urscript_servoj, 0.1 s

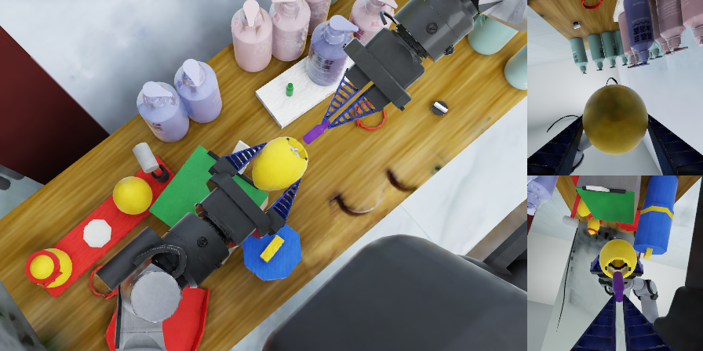R joints -9 -80 18 -90 -148 74 -31, 286 -241 356, 7 88 -47, -96 -6 -26, 11. L joints -22 22 -36 -97 91 45 -8, 297 -149 292, 8 -96 -27, 98 3 19, 76. Camera 173 -1 1135, 15 -14 -98, -68 -73 0
servoj([-0.1546, -1.3977, 0.3129, -1.5727, -2.5825, 1.2967, -0.5467]) # right
rq_move(228) # right
servoj([-0.3897, 0.3828, -0.6319, -1.7015, 1.5923, 0.7823, -0.1439]) # left
rq_move(68) # left

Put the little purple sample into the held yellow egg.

servoj([-0.2404, -1.3323, 0.3781, -1.5496, -2.5276, 1.3052, -0.5140]) # right
rq_move(255) # right
rq_move(106) # left
